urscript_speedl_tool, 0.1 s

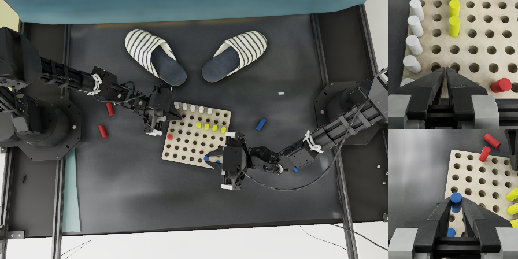R 38 790 92, -81 58 12, 8 -9 99, 12. L -54 846 227, 74 66 -14, -18 0 -98, 0. Camera 875, 0 98 22, 100 0 0

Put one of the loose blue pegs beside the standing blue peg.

speedl(in_tool([-0.049, -0.013, 0.020, 0.00, 0.00, 0.00]), a=5) # right
rq_move(255) # right
speedl(in_tool([-0.006, 0.004, -0.004, 0.00, 0.00, 0.00]), a=5) # left
rq_move(255) # left
